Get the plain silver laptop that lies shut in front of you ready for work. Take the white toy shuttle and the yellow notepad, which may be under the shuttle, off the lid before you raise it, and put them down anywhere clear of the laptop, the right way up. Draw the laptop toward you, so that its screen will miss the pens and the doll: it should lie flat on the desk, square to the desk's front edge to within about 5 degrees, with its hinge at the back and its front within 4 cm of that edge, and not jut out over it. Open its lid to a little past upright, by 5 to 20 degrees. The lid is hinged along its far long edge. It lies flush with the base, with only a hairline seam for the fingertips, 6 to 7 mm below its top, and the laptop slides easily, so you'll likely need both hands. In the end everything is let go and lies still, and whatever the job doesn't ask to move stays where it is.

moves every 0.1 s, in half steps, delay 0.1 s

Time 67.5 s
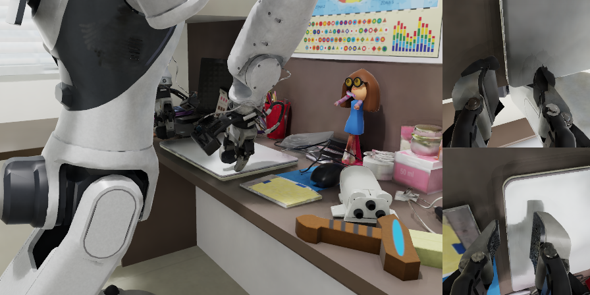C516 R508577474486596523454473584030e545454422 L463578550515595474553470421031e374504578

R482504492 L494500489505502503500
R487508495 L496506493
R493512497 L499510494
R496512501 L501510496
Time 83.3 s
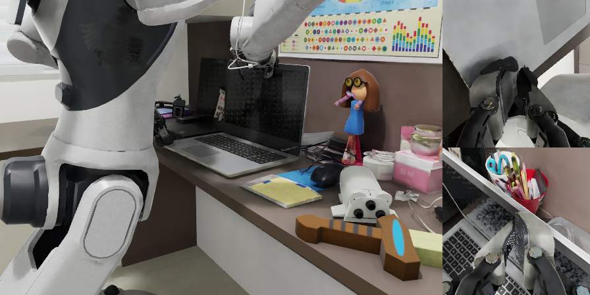C516 R534525544519538590597507476000e550469424 L464580544556567451520432430000e357505556

R523502513 L497506507
R525502513 L497506507
R518500508 L497506507
R514500507 L497506507
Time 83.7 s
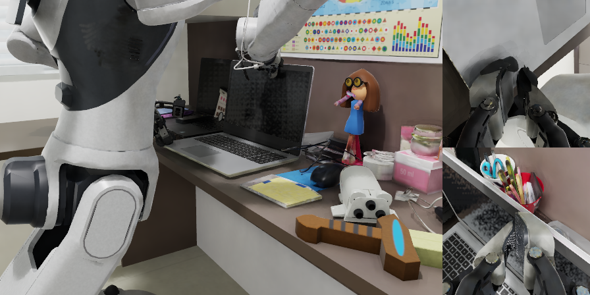C516 R538526547519538590597507476000e550469425 L464580544556567451520432430000e357505556

R514502509 L497506507
R516502509 L497506507
R514502507 L497506507
R511502506 L497506507
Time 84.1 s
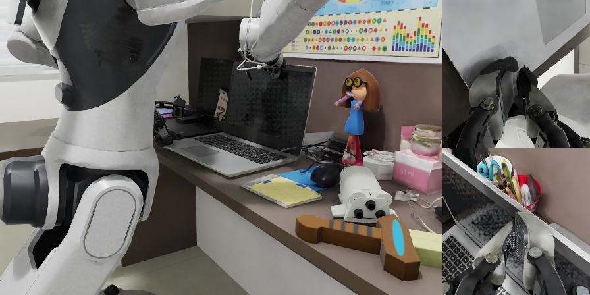C516 R540526548519538590597507476000e550469426 L464580544556567451520432430000e357505556

R511502506 L497506507
R509500502 L497506507
R506500501 L497506507
R504500499 L497506507
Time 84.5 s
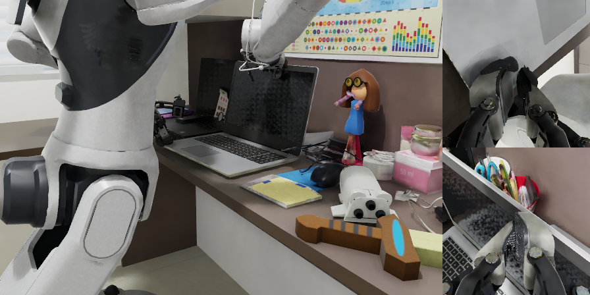C516 R541526549520538590597507476000e550469426 L464580544556567451520432430000e357505556

R504500499 L497506507
R504500499 L497506507
R504500499 L497506507
R504500499 L497506507
R504500499 L497506507
L497506507
L497506507
L497506507
L497506507
L497506507
L497506507
R491506479 L497506507
R483512459 L497506507
R473520442500498500540 L497506507
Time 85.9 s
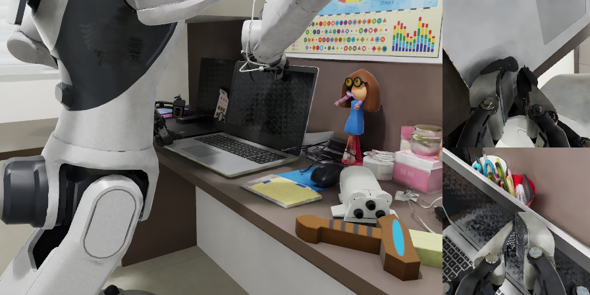C516 R541527546521538590597506475000e550470424 L464580544556567451520432430000e357505556

R472522437502496500540 L497506507
R479518449500498502540 L497506507
R491526451500496502522 L497506507
R499532447504494499509 L497506507
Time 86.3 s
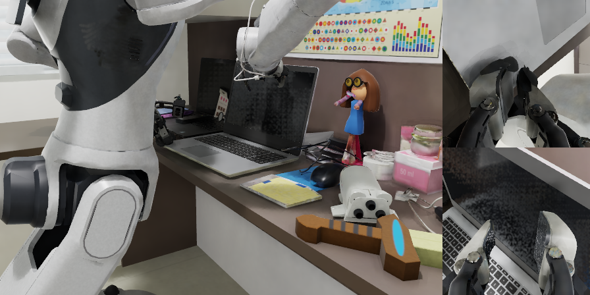C516 R538531535520537591597506476044e549472415 L464580544556567451520432430000e357505556

R504544436502494502500e492528434 L497506507
R500544436502492502500e489530433 L497506507
R505544438502494502500 L497506507
R505544438502494502500 L497506507
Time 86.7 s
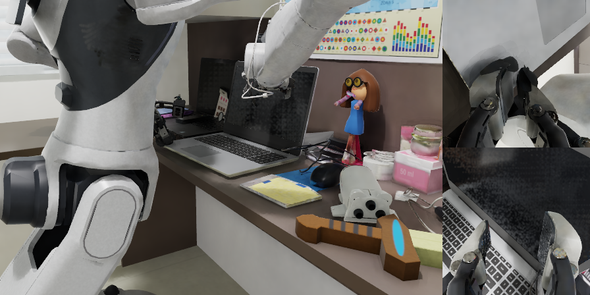C516 R540538524516534592598505481049e548475403 L464580544556567451520432430000e357505556

R501530459 L497506507
R505530458500496502500 L497506507
R504532452502492502500 L497506507
R511544438502494502500e475524444 L497506507
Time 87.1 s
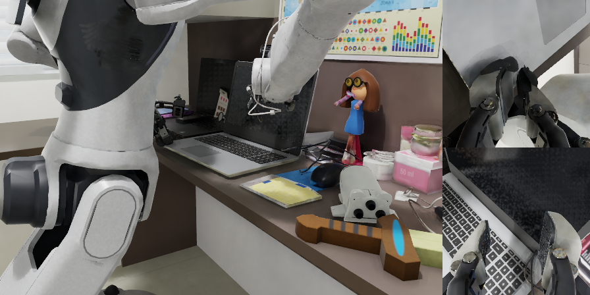C516 R541545514512533594599506485049e545478395 L464580544556567451520432430000e357505556

R506528462e481520461 L497506507
R516538472502498502500 L497506507
R522546477504492501500 L497506507
R523548476 L497506507
